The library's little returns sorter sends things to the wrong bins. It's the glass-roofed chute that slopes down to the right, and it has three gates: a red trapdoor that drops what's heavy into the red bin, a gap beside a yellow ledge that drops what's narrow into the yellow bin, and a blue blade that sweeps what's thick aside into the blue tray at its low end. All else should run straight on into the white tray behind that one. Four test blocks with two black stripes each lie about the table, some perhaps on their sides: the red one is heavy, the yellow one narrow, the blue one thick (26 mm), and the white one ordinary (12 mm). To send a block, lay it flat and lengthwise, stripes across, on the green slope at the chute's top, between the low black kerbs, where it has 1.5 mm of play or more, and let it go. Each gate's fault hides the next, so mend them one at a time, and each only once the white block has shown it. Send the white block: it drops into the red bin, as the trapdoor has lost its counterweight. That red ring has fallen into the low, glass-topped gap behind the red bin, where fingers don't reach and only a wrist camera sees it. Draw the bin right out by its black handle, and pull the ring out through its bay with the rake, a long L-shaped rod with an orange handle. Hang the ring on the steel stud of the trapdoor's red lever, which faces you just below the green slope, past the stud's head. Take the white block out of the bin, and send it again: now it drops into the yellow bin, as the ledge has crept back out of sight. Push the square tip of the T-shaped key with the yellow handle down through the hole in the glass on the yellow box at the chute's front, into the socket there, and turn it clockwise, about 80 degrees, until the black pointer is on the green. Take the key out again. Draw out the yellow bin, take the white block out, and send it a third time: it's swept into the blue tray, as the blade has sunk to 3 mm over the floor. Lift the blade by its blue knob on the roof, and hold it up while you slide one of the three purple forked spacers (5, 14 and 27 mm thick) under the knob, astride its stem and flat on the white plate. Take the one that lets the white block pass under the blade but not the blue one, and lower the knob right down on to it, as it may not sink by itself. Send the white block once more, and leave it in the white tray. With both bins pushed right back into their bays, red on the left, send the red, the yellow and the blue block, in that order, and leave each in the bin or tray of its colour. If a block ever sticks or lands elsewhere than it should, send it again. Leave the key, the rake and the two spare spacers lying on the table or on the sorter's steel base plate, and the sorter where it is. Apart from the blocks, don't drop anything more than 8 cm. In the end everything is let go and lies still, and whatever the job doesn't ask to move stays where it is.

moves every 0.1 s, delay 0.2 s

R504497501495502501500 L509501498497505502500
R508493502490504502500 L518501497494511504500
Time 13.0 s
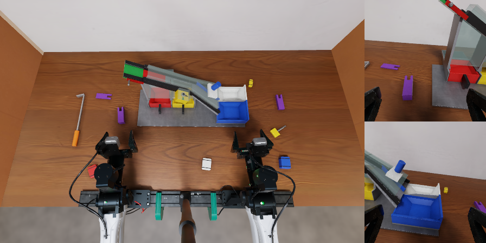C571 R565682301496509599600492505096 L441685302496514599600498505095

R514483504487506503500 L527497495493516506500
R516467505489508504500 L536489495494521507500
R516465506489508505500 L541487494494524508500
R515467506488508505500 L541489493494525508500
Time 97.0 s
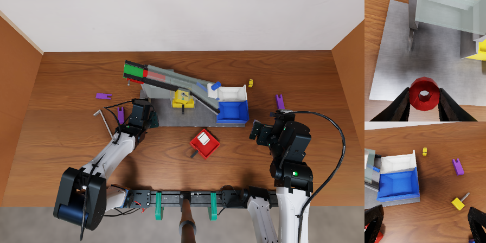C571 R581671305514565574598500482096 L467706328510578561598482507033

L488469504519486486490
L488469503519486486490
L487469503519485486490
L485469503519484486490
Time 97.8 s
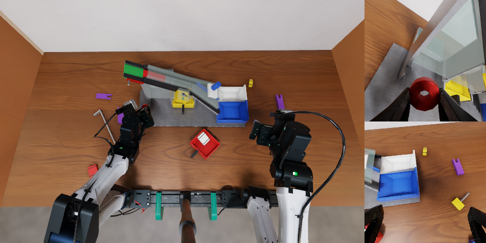C571 R581671305514565574598500482096 L463691331511543590585450514033

L483469501519484486490
L484470501519484486490
L486472500519485486490
L486477500517485486490
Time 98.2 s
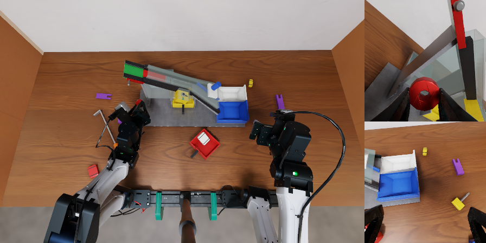C571 R581671305514565574598500482096 L459681332502521598575435512033

L486480500516485486490
L486479500516485486490
L486479500516485487490
L485480500515486487490
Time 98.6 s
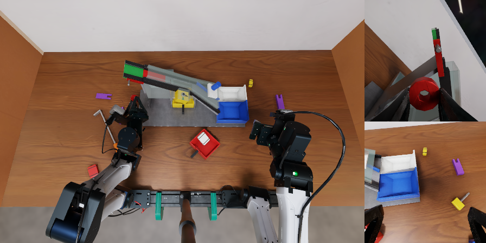C571 R581671305514565574598500482096 L456673333492499600564423504033

L488485505511488489490
L491487509509491491490
L495486511507494493490
L498484512506496495490
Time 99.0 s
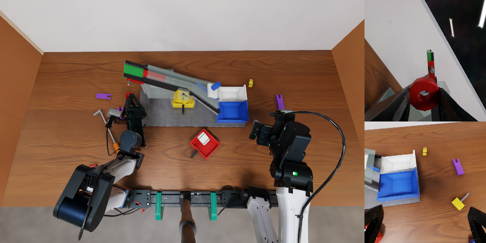C571 R581671305514565574598500482096 L453669334479487597555417500033

L499485511506498496490
L499485510505498496490
L499486508505498497490
L499485506505498497490
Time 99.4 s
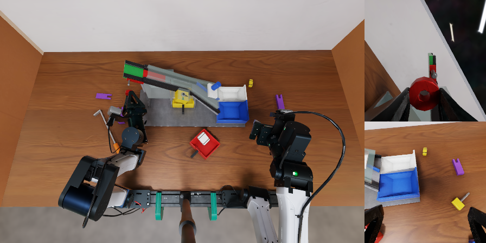C571 R581671305514565574598500482096 L453669336476485596554416500033

L499487504504499497490
L499485503505499497490
L498485503505498497490
L498485503505498497490
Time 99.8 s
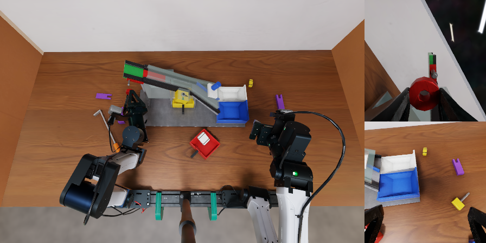C571 R581671305514565574598500482096 L453669337476485596553415500033

L498487502504499497490
L498492501503499498490
L498494500
L499495500
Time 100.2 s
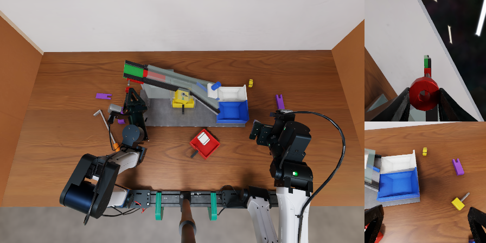C571 R581671305514565574598500482096 L453667338476483596552415498033

L499497500
L499498500
L500498500
hold
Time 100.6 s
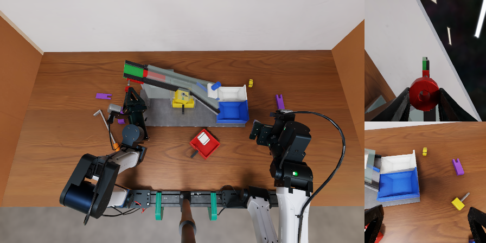C571 R581671305514565574598500482096 L453666338475482595551414498033

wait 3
L499499500
L499499501500499500490
L499499503500498500490
L499499504
L499501504499498500490
L499504504498498500490
L499506503497498500490
L500508503497499501490
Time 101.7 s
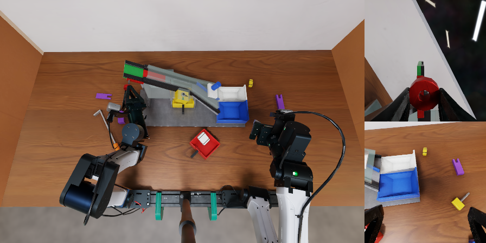C571 R581671305514565574598500482096 L452663339473480594550414496033

L501508502
L501507502
L502507502
L502507502
